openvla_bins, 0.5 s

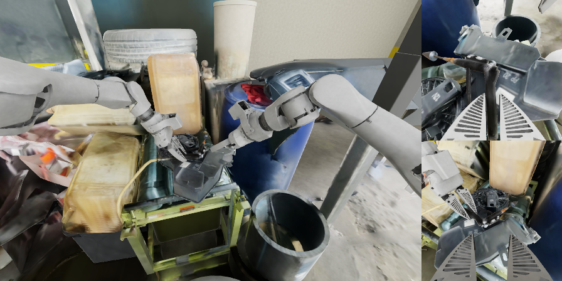R 39 19 679, -49 30 82, 74 -36 57, 74. L -124 73 773, 46 69 57, 5 62 -79, 26. Base. Camera 1221, 1 -84 -55

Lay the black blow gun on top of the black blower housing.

128 129 128 128 128 127 158 128 132 128 127 128 128 1 128 128 128
